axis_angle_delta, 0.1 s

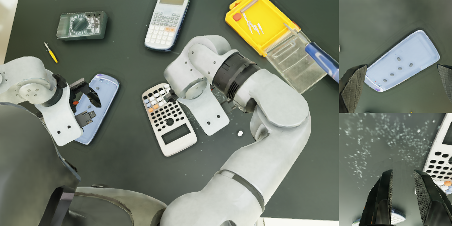R 274 -69 39, 16 13 -98, -60 80 0, 22. L 214 152 90, -1 0 -100, -50 87 1, 79. Camera 10 -214 702, 32 27 -91, 9 -96 -25

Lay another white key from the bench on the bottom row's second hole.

right position: -3.9 -5.3 -0.1; rotation: 0.03 -0.04 1.00 10.2; gripper: 2.2
left position: 0.0 0.0 0.0; rotation: -0.14 -0.66 -0.74 0.1; gripper: 8.0
